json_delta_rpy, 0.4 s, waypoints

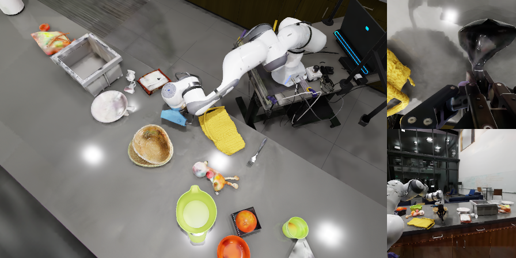R 682 132 27, -22 -21 -95, 76 -65 -3, 15. Camera 809 853 1235, -11 -44 -89, -96 26 -2

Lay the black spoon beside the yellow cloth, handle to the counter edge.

{"arm": {"position": {"x": 7.5, "y": 0.7, "z": 1.9}, "rotation": {"roll": -0.6, "pitch": -1.5, "yaw": -1.8}, "grip": 0.44}}
